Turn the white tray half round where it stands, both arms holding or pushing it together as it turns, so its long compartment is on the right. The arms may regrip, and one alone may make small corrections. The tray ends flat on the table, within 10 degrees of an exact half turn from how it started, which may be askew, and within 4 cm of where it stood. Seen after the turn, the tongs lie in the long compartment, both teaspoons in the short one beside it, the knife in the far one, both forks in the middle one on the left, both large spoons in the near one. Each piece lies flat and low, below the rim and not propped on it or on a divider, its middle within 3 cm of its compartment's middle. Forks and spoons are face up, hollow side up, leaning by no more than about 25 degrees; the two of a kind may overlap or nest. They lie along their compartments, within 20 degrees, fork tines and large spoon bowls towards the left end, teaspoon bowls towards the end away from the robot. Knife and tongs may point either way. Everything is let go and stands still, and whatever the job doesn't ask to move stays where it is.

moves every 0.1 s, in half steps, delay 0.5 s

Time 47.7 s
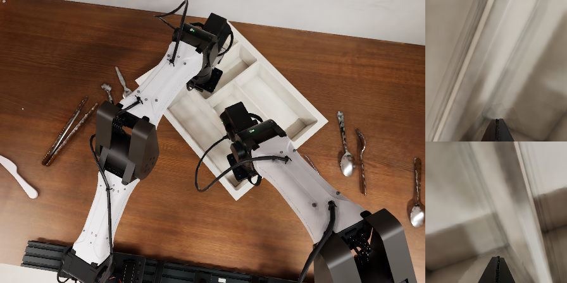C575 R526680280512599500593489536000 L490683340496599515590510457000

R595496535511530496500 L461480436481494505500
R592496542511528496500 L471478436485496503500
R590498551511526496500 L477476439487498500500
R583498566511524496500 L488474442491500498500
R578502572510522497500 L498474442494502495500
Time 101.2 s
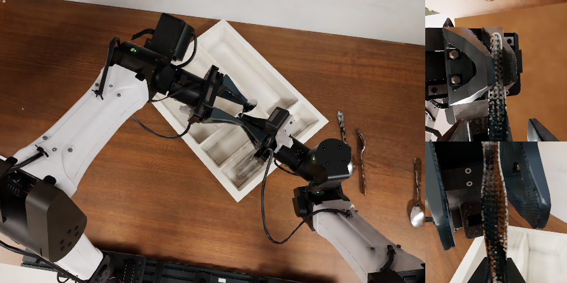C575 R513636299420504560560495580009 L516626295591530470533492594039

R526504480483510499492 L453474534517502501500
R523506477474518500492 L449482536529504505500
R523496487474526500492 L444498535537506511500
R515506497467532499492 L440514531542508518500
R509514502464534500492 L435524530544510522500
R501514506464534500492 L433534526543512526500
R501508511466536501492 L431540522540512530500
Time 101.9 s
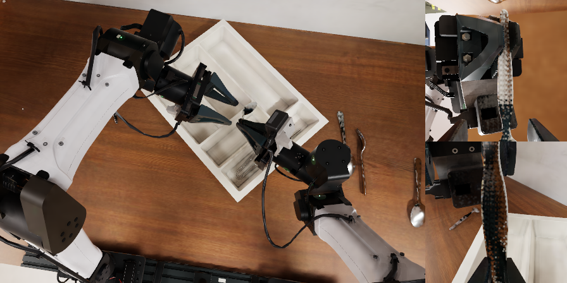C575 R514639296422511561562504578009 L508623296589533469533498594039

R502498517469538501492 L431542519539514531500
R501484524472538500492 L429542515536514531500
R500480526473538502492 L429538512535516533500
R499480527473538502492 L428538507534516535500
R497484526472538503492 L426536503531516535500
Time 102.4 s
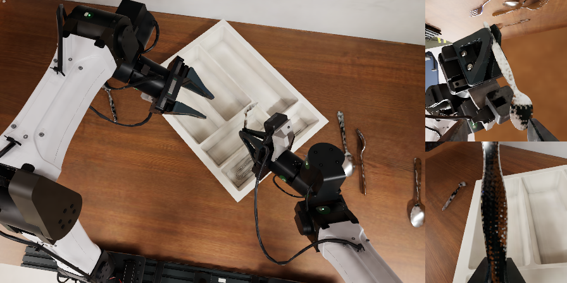C575 R516648293434535567575524561009 L496626298583549474538485591039

R496488525470538502492 L425536501531516535500
R496498525468538502492 L424534506531516535500
R494502523466538501492 L424534509530518536500
R494502523468538502492 L424534516530518536500
R491500524468538502492 L424534519529518538500
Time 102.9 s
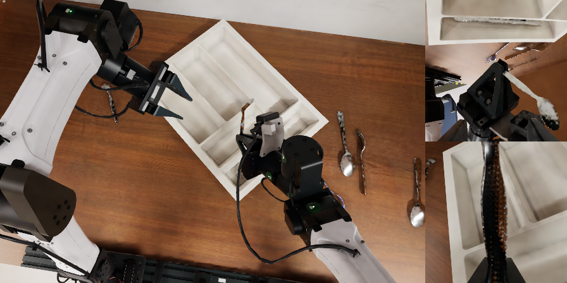C575 R515653293450556566587534537009 L484634301570568478548478585039

R490502523468538502492 L424534521526518538500
R488502521468536502492 L424532521526520538500
R488504521468536502492 L424532524523520539500
R487504520468536502492 L423534526522520540500
R484506520468536502492 L425536530522520540500
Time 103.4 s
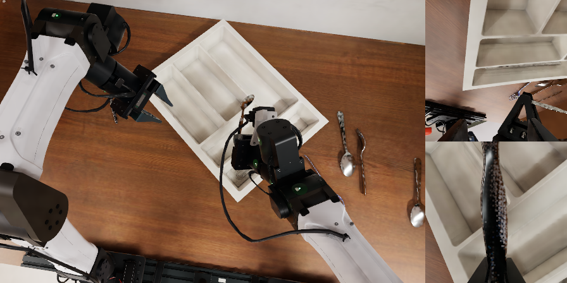C575 R514658294465576555592538506009 L472642302554582483559476577039

R482506519468536502492 L425540530518520542500
R484508518468536502492 L422540530515520542500
R484508518468534502492 L423544533512522543500
R482510516468534502492 L423550533509522543500
R480512515466534504492 L423554533508522545500
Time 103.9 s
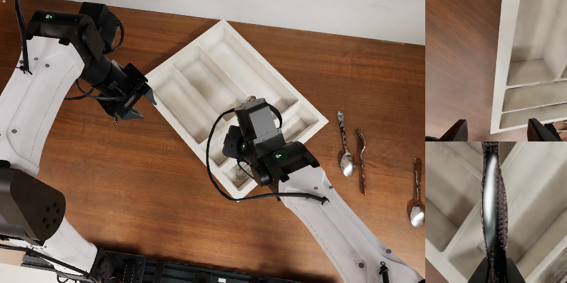C575 R513664294478590537591532476009 L461648307536593491571479567039

R479514514463534504492 L421552535507522546500
R480516512463534504492 L421550535505522545500
R482526513469530506492 L422548537504522547500
R482532513475526506492 L423548536502522545500
R490522510483520505492 L439536523500516536500
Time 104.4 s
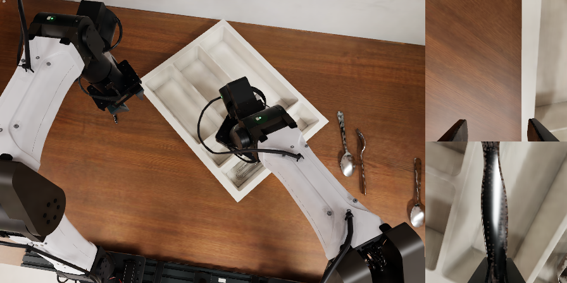C575 R512669295487598514584518449009 L451654314516599499582488556039

R494524511491514505492 L441532522499514533500
R494522511498508506492 L444528522499514533500
R497526510499506504492 L446530523499514533500
R499524504 L454526517497510526500
R504530495494502501492 L457522512497508523500
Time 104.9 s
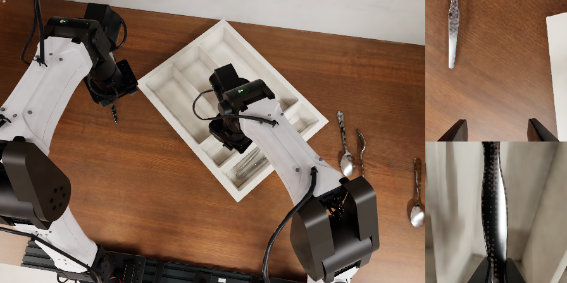C575 R509676295489599494575505434009 L442662321495600505589503546039

R505532494494502501492 L460520512497506520500
R505532494493502499492 L462520513497506520500
R506532492493502499492 L463522511497506520500
R505530494494502501492 L464518513498506519500
R505530494 L464516513498506519500
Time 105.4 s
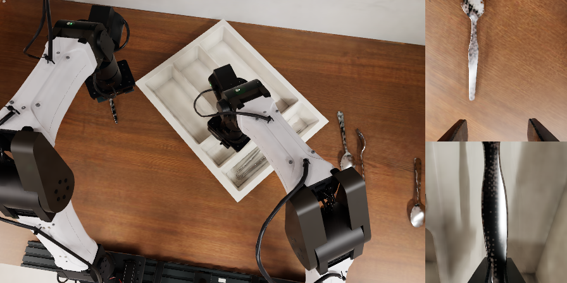C575 R508679297486599496573507432009 L436665325484598508591512540039

R505526494 L466516511496506518500
R504522495 L471516508496504515500
R504516495 L475512506497502513500
R504514495 L477508507498502512500
R504512495 L478508505497500510500
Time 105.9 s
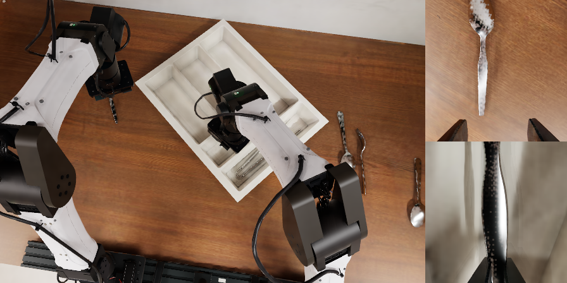C575 R508683297487599496573507432009 L434667327479597509591517537039

R504512495 L479508504497500510500
R502512494 L482506503498500509500
R501508496 L488498506
R502502497 L493494505
R501500498 L498494506
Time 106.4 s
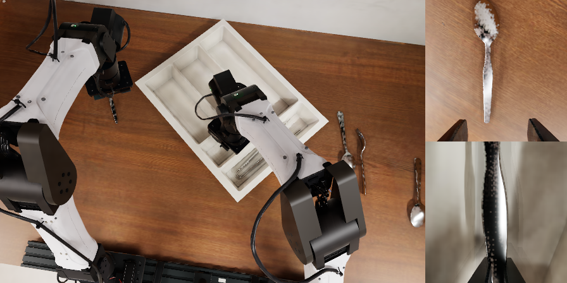C575 R508685297487599495572506431009 L432668328476597508591520536039

L501496506
L502496504
hold
hold
hold
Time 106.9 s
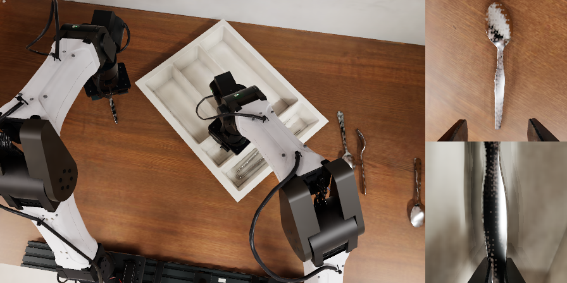C575 R508686296486599493572506431009 L430669328472596507590524535039

hold
hold
R500498500500500500514 L500508500501500498496
R499498502500500500510 L496516502
R494470513506500502507 L493528499
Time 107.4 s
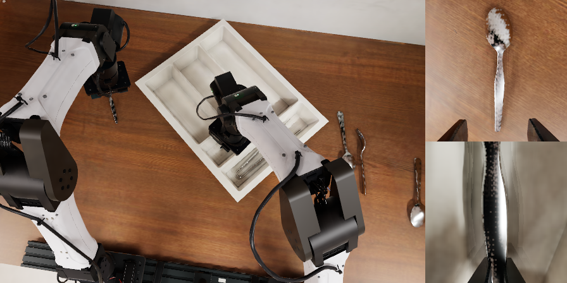C575 R508686296486599493572505431009 L430669328472596508590524535039

R491442524513500506500 L489542494
R489440530515500507500 L493542487493500499500
R490414528515500507500 L491552483490502500500
R493396522515500507500 L491556485493502499500
R490400525518500507500 L492550484493502499500
R493404522515500507500 L491550480491502498500
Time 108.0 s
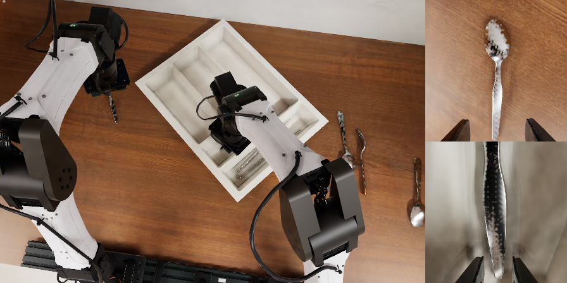C575 R508686296486599493572505431019 L429670331472595512590522537036

R497414513510500503500 L492544484493502499500
R497420510508500503500 L492544484493502499500
R496422515512500504500 L494542482491500498500
R495430519513500506500 L497534482491500498500
R496434515512500504500 L498532483494502498500
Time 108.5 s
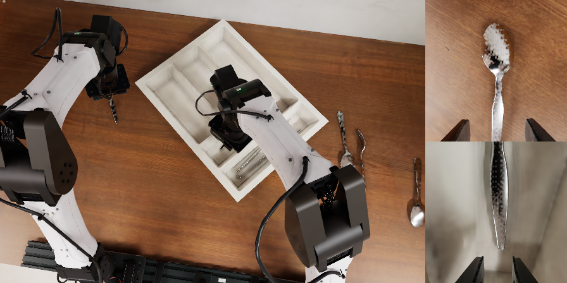C575 R508677296486599494572506431019 L427677331472595511590522537036

R497436513512500504500 L498530486
R497436513512500504500 L498530483494502498500
R498436512510500503500 L498532480494500498500
R498434512510500503500 L499534482494500498500
R496438515512500504500 L499532482494500498500
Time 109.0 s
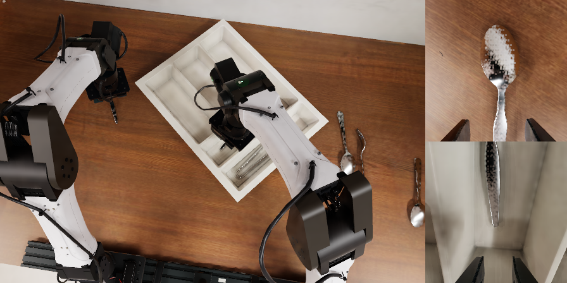C575 R509672295487599490572502431019 L425681332472595510590523537036

R496446515513500506500 L501526480494502498500
R496452515513500506500 L501520480494502498500
R496454515512500504500 L502518481494502498500
R496454515512500504500 L501516483494500498500
R496454515513500506500 L501516483494500498500
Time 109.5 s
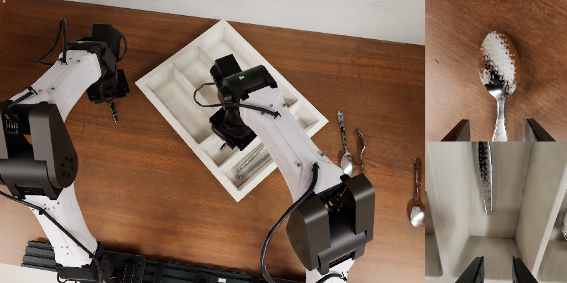C575 R510668294488599488572500431019 L424684332472595511590523537036

R497462513512500504500 L501512486
R498474509508500503500 L503508490
R501490506 L504504495
hold
R501504498
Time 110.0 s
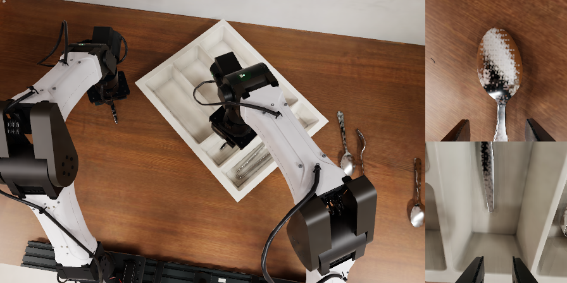C575 R509666295487599490572502431019 L424686331472595509590523536036

R498504499
R498504499
hold
hold
hold
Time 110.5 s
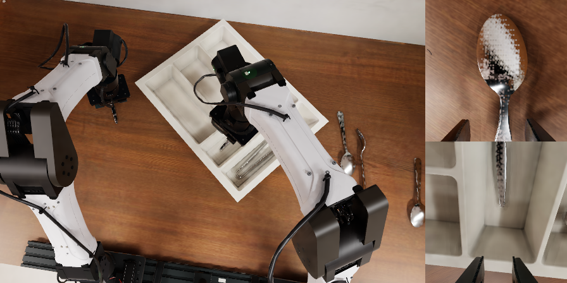C575 R509662296486599494572506431019 L424687330472596508590523536036

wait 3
R500494503511490499535 L502504501500500500465
R503486505524480499535 L500506500500500500465
R508478503535472497517 L499504502500500500487
R515472497538470494500 L499504502499500502491
R517472495540468491500 L499504502499500502491
R513480493539466490500 L499504502500500503491
R512488489536466487500 L499476514507500501491
R512490489533468488500 L499448524512500502491
R510496487526474487500 L499438530514500501491
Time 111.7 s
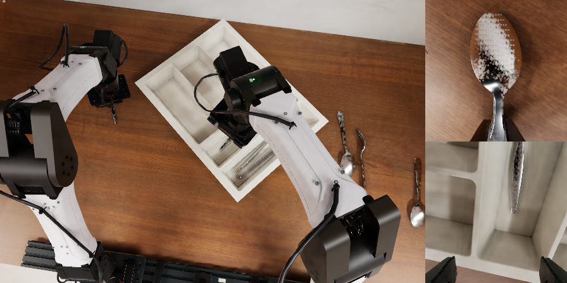C575 R509659299482598509578519440053 L425687329473596508591522536010

R510494490527474488500 L499414530514498496491
R508492493532470489500 L499392527513496493491
R509488492536468490500 L505386519511492483491
R510486490537466489500 L512384514510488475491
R512488489537466489500 L529392502508486468491
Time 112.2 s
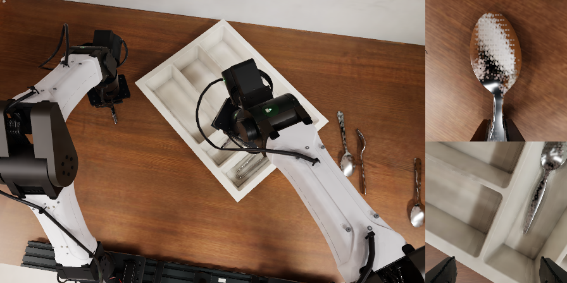C575 R511654300480593531587532462053 L425686330473596508591522536010

R512490492537468489500 L543402494505482461491
R510494490536466487500 L555412485505480458491
R512494492534466489500 L562416483504478457491
R513494493536466490500 L566418478504478457491
R510494490535466492500 L567420479502478456491
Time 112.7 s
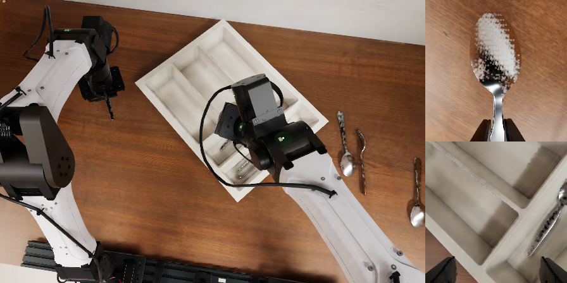C575 R510649302473582550592538489053 L426675327484599500591515538010

R506496487535464492500 L570420479502478456491
R503496487535464492500 L571420478502476456491
R500496487535464492500 L575420483502476456491
R500498487535462492500 L577422480500476454491
R498498486535462492500 L581426478498478455491
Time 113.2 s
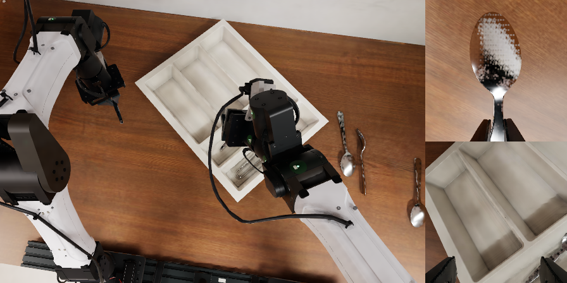C575 R512643304464566566593534517053 L437668319510599490588496547010

R497498485535462495500 L584430478495480455491
R495496483535462495500 L586428482493480454491
R494498482535462495500 L591426485493480454491
R494500482533460493500 L592426487493480454491
R491506483533460493500 L591424488493480454491
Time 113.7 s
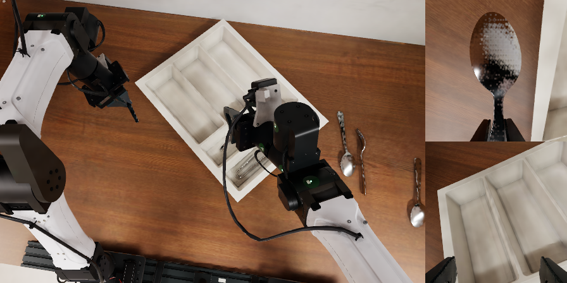C575 R513638306451547574587523543053 L449660316537592490577476559010

R490514484532460492500 L590422493493480454491
R488526483529460492500 L589422497492480453491
R488528483526462493500 L589420497490480451491
R488524483528462494500 L589420494490480451491
R487522484528462494500 L587418493489482450491
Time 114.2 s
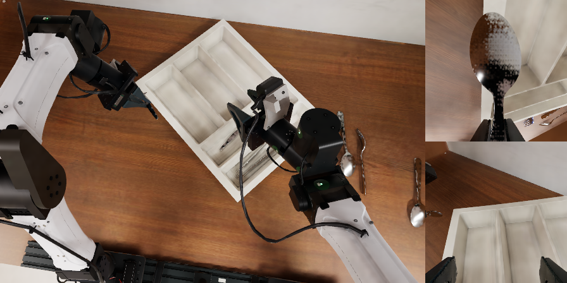C575 R513629308437525574576504564053 L464654313561579489561463570010

R488522486528460494500 L586414492486482450491
R486516489529460495500 L584414490483482451491
R483504492532462495500 L581416488477484451491
R478498495535462495500 L579418484473486453491
R477500497534464496500 L573422482470488458491
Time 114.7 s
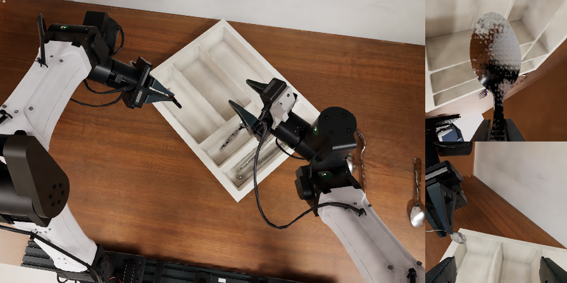C575 R512625309423508563561482577053 L480648316580559495541451577010

R484510498521474496500 L550436473468492469491
R474518500510482497500 L525450471470496484491
R467512507506488499500 L509458476479500491491
R463510511506490499500 L505458484492502494491
R460512509500492500500 L507458485499502494491
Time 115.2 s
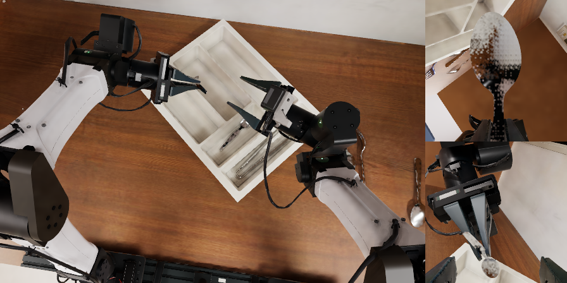C575 R509623309411495545543459581053 L495640320594533505517441579010

R462514506 L506458487502502494491
R467514507 L506464489504502495491
R471516508 L505478491
R474518510 L502494497
R474518513 L503500500
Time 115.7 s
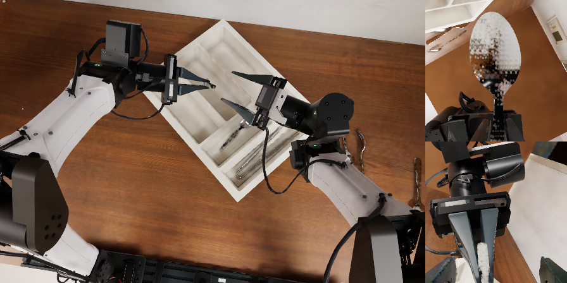C575 R505623311408493537536453581053 L498638318596529503511453588010

R476518514
R480518512
R486518512
R490518510
R491520508
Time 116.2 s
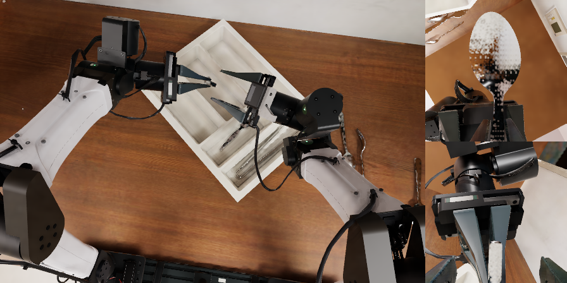C575 R501622311406493534533452581053 L499633316596527502511452587010

R489520507
R489520507
R492516507
R496510505
R499504502
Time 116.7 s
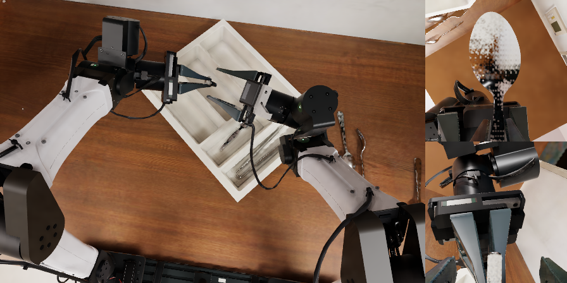C575 R499622312406493535534452581053 L499633316596526502511451587010

hold
hold
hold
hold
R501498496500500500460
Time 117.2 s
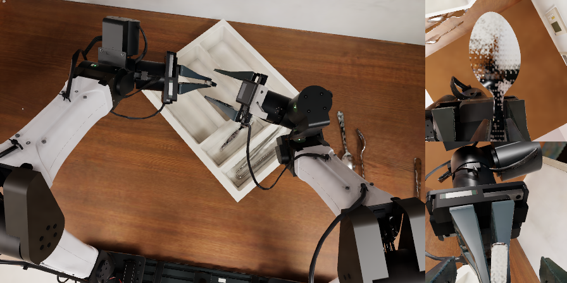C575 R498624313407494536535454582053 L499633316596526502511452587010

R501496493500500500460
R501496493500500500467
R501496493500500500485
R501496493500500500491
R501496493500500500492
R501496493500500500492
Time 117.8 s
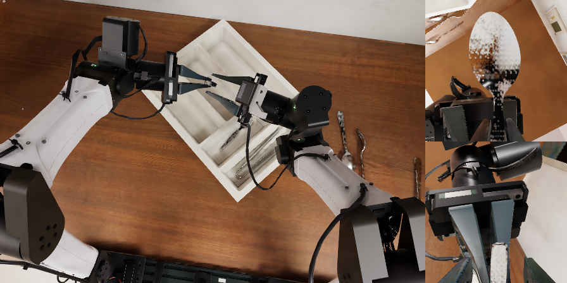C575 R498624313407494536535454582014 L499633316596526502511452587010

R501496493
R501496493
R501496493
R499496494
R499496494
R499496494 L498500503
R498496496 L498500503
R498496496 L498500503
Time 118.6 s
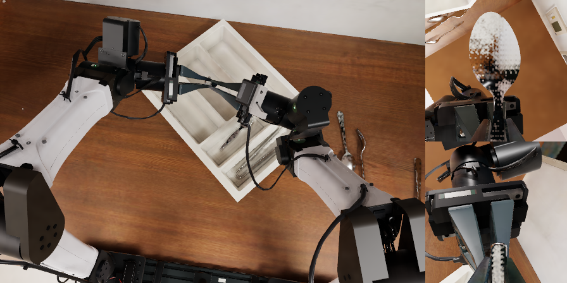C575 R498624313407494537535455582009 L499633316596526502511451587010

R500496497 L498500503
R500496497
R500496497
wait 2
L499502502500500500537
L499502502500500500537
L500500500500500500525
R502506504
R502510504
R502508504
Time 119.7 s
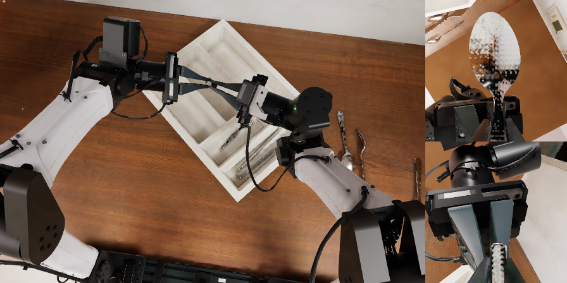C575 R498624312407494537536455582009 L499633316596527502512451587021

R502508504
R502508504 L487494497
R501508506 L473490499
R518512497497498490492 L452482503506500502500
R536514490497498482492 L440468508516498502500
R539512477502494468492 L431466506527498508500
R539496470515492458492 L429470500533496513500
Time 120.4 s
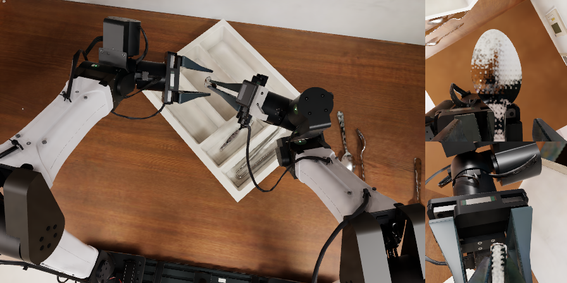C575 R498623312407493536535454581009 L499634316596528502512453587046

R524488470529488457492 L424478496538496520500
R512476482542484457492 L418490494538494525500
R509470495543488468492 L434498496533496523500
R509478502542490467492 L434508493530496526500
R506490502531490461492 L428520484525496530500
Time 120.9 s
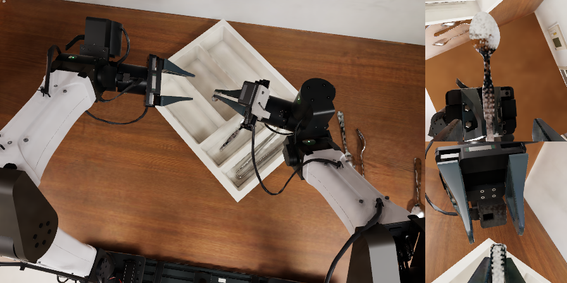C575 R502634308407515533527469591009 L487634313594534504511459591046

R505488507527492466492 L434522483520496526500
R503488512531492464492 L430528482518496529500
R501504506524492460492 L426534477515496532500
R499506507520492465492 L435532479513496528500
R501510511519492464492 L431532478514498531500
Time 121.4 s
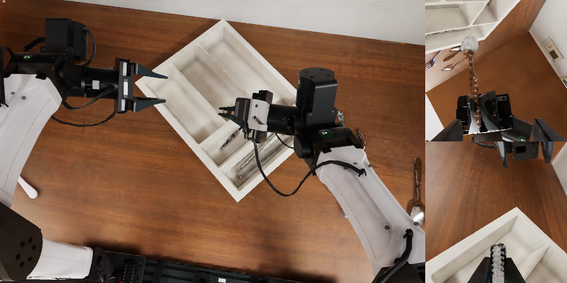C575 R504638301410536524509462592009 L473632311588545514513448584046

R503518510514492460492 L427534473512498533500
R501522511512494466492 L435532476511498532500
R500530513509494463492 L432534474509498533500
R503536510505494458492 L427536470508500535500
R501528511506494464492 L432536474506500531500
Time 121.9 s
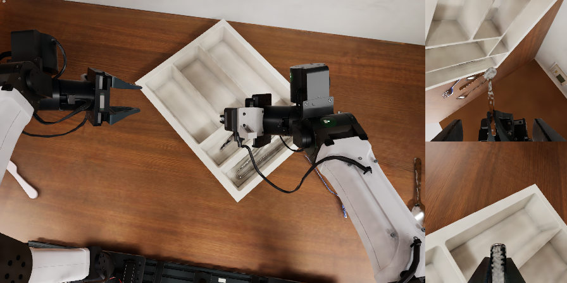C575 R504640299419554522494455589009 L459636307579558522518444581046

R504528514507494462492 L429536474505500532500
R507532511505494461492 L425538469503502535500
R504530511505494465492 L434534471502502532500
R504532511504494463492 L430536470503502535500
R506534512502494458492 L425538466501502537500
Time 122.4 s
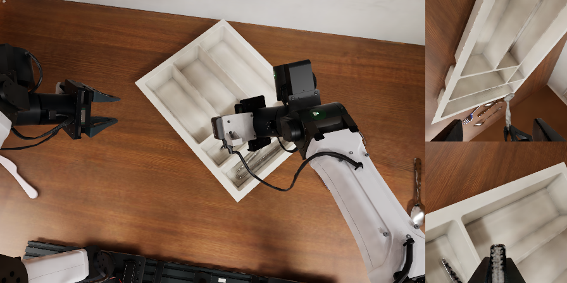C575 R504646297433572518478458588009 L446640303566570528525444579046

R504528511503496464492 L431536468499502533500
R506532512504496463492 L428536466497504533500
R508532509504496460492 L423540462495504535500
R507530511503494464492 L429536464496504530500
R507532511503494461492 L427536463495504532500
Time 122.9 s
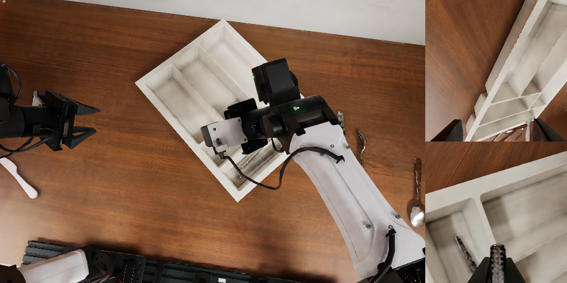C575 R504652296450586514465466587009 L433645298551580531533448579046

R508532512502494458492 L423538462494506533500
R506528512504496463492 L429536464494506533500
R507530511503496461492 L426536464493506535500
R510530510502496458492 L420536462493506535500
R508528512503496461492 L426534464492506532500
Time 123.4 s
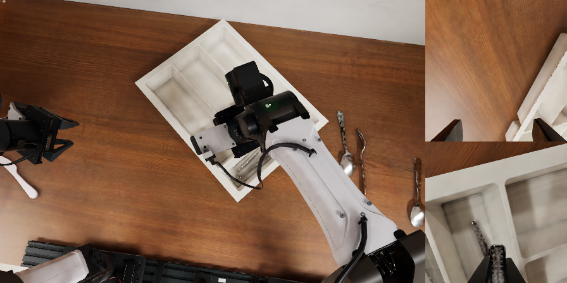C575 R505659294470595510454476586009 L420650292536588530540456580046

R508530512503496461492 L423536462489506533500
R510532513504498460492 L421536461487508533500
R509528515504498463492 L426534462488508528500
R508534512503500467492 L426538459485508529500
R510538513505500471492 L422544456483508528500
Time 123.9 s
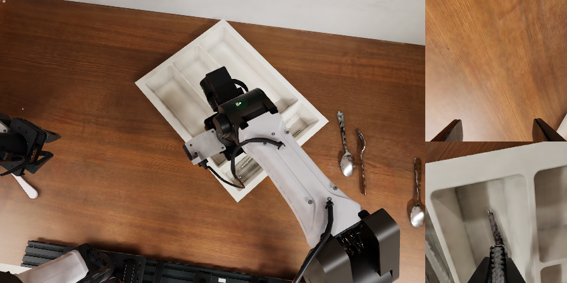C575 R505666293493599508445490583009 L406656286520594528547466582046

R510536513504500475492 L431544458481508523500
R507538511504502482492 L436546459480508522500
R506536512506502489492 L443542462481508521500
R504536511503502492492 L447540463482506516500
R508538499499502492492 L455536464482506513500
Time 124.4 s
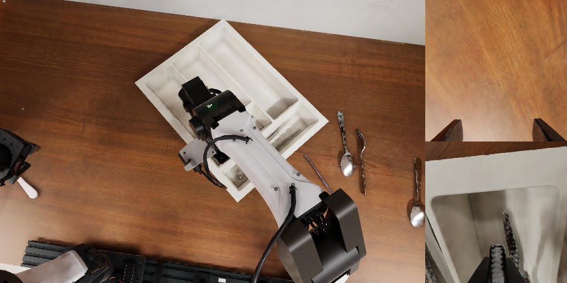C575 R505673292513599507441502581009 L392659281503597525553477582046

R509534495496502492492 L470530474485504509500
R509536495498502493492 L476528476487504507500
R508536496498502493492 L476528479488504506500
R509538495498502493492 L475530477488502506500
R509538495496502492492 L477530477488502503500
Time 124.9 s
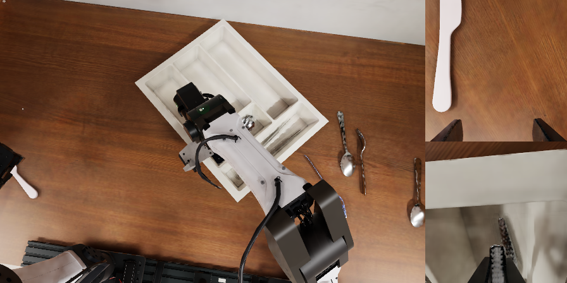C575 R505678294517598509441503581009 L381664276491598519556489582046

R511538493496502492492 L479528478488502503500
R509538495498502493492 L481528479489504504500
R509536495498502493492 L479524481491504505500
R509528495498502493492 L485524483490502503500
R511524493496502492492 L491522483490502500500
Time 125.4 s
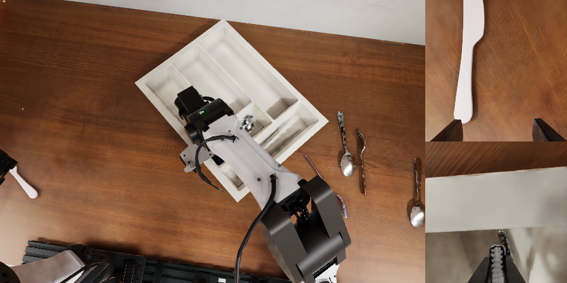C575 R505681294517598509441503581009 L377665275488598517558493581046

R509520495498502493492 L493522487492502501500
R509520495498502493492 L494520488492502501500
R509520495498502493492 L494520488492500501500
R509520495498502493492 L496520486492500501500
R508516496498500493492 L496516489493500499500
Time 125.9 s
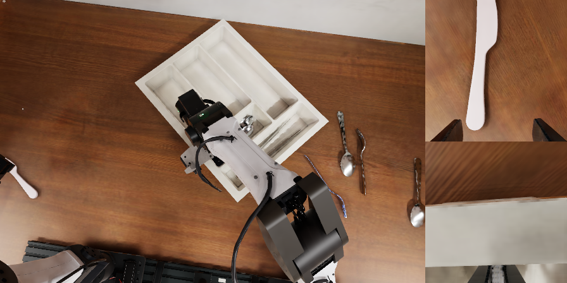C575 R506684294517598509441503581009 L374667273486598516558495581046

R504510498 L498510493
L498504496
hold
hold
hold
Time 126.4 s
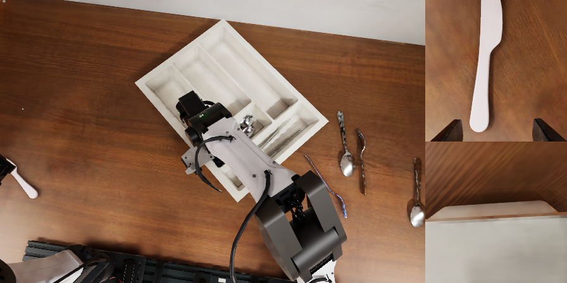C575 R507686293520598508442505581009 L374668272486598513559498581046

hold
R500500500500500500514 L498508499500502500500
R499498502500500500510 L496518499
R490472513505500504507 L495528496500506500500
R483446525511500509500 L497536495500508497500
R480444528513500510500 L499526494500508497500
R483424525513500510500 L497532498500510497500
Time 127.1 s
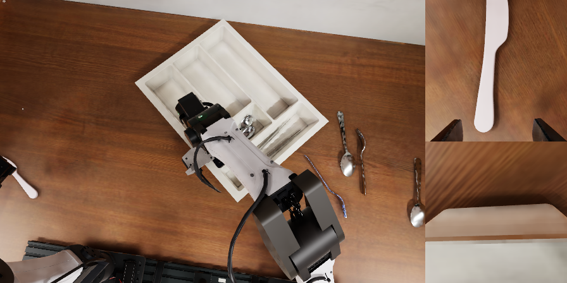C575 R507686293521597508441506581010 L373669272486598512559499581046

R486410517508500509500 L497538500501510498500
R485414519511500509500 L500536500501510496500
R485412519513500510500 L504534498499510494500
R490412510509500507500 L501528506502508497500
R490408510511500509500 L501528506502508497500
